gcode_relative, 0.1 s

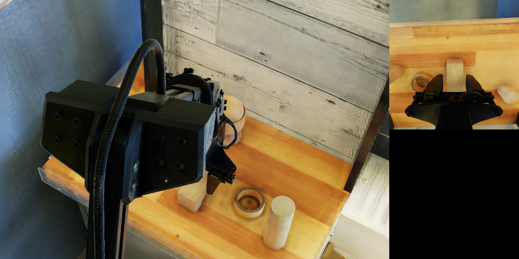R 325 111 46, -1 0 -100, 1 100 0, 41. Camera -15 -104 681, 50 33 -80, 55 -84 0

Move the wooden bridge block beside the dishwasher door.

G91 G1 X-0.2 Y1.6 Z-3.2 A0.0 B0.4 C0.0 S41.9
